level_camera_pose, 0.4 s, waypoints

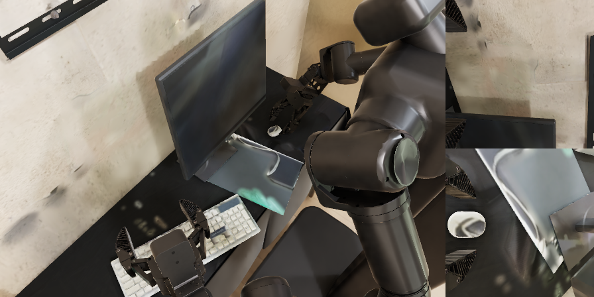R 184 1031 829, -53 81 -25, -42 1 91, 70. L -145 611 284, -46 27 85, 88 0 48, 105. Camera 1062, -2 82 58, 100 2 0
R546758457447581475458501591070 L464653321454527585588500548105

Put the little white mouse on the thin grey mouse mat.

R546760458447581475458500591011
